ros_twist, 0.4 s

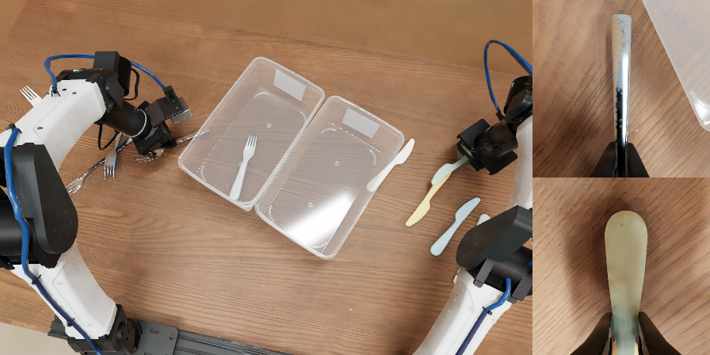R 502 -380 30, 4 -1 -100, -70 -71 -2, 16. L 403 273 43, 10 -39 -92, -75 -64 19, 7. Camera 148 2 748, 29 6 -95, 20 -98 0

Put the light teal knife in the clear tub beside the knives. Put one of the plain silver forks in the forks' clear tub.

right_twist: {linear: {x: -0.052, y: 0.130, z: 0.134}, angular: {x: -0.11, y: 0.01, z: 0.24}}
right_gripper: {position: 0.000}
left_twist: {linear: {x: 0.004, y: -0.022, z: 0.152}, angular: {x: 0.13, y: -0.07, z: 0.32}}
left_gripper: {position: 0.000}
